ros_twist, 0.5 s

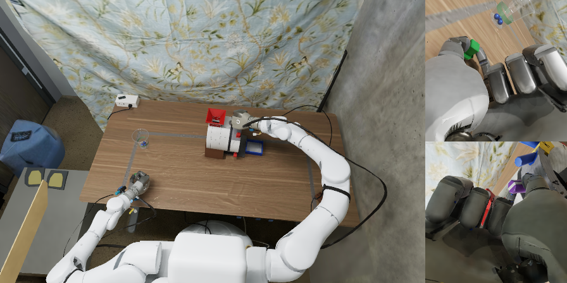R 722 -97 248, 75 -8 -65, -19 -98 -10, 15, tips -32 -159 231, -31 -184 232, -9 -152 134, 12 -153 130, 32 -157 124. L 475 447 34, 79 56 -25, 55 -83 -10, 12, tips -49 157 224, -50 180 226, -23 155 127, -2 156 126, 18 164 119. Camera -106 5 1329, 54 2 -84, 6 -100 1

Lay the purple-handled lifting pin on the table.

right_twist: {linear: {x: 0.000, y: 0.002, z: 0.005}, angular: {x: 0.00, y: 0.00, z: 0.13}}
right_gripper: {position: 0.000}
right_thumb: {thumb_x: 0.000, thumb_y: 0.000, thumb_z: 0.000}
right_index: {index_x: 0.000, index_y: 0.000, index_z: 0.000}
right_middle: {middle_x: 0.000, middle_y: 0.000, middle_z: 0.000}
right_ring: {ring_x: 0.000, ring_y: 0.000, ring_z: 0.000}
right_little: {little_x: 0.000, little_y: 0.000, little_z: 0.000}
left_twist: {linear: {x: 0.000, y: 0.000, z: 0.000}, angular: {x: 0.00, y: 0.00, z: 0.00}}
left_gripper: {position: 0.000}
left_thumb: {thumb_x: 0.000, thumb_y: 0.000, thumb_z: 0.000}
left_index: {index_x: 0.000, index_y: 0.000, index_z: 0.000}
left_middle: {middle_x: 0.000, middle_y: 0.000, middle_z: 0.000}
left_ring: {ring_x: 0.000, ring_y: 0.000, ring_z: 0.000}
left_little: {little_x: 0.000, little_y: 0.000, little_z: 0.000}
